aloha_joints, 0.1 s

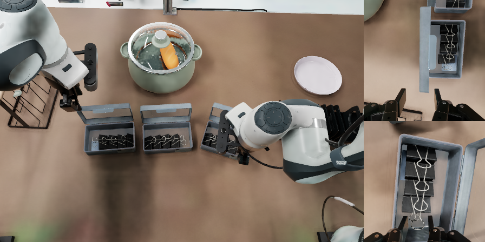R joints 26 11 17 -150 -50 160 9, 314 -231 44, 22 -7 -97, 96 -17 23, 34. L joints 1 -4 -35 -140 -2 139 52, 404 271 180, 3 0 -100, -99 -10 -3, 48. Camera -8 2 863, 45 -4 -89, -2 -100 4
[0.019, -0.070, -0.618, -2.446, -0.027, 2.418, 0.900, 0.54, 0.448, 0.188, 0.293, -2.617, -0.880, 2.800, 0.163, 0.38]

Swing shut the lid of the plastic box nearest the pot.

[0.020, -0.070, -0.618, -2.446, -0.027, 2.418, 0.900, 0.54, 0.439, 0.160, 0.312, -2.630, -0.832, 2.794, 0.124, 0.37]
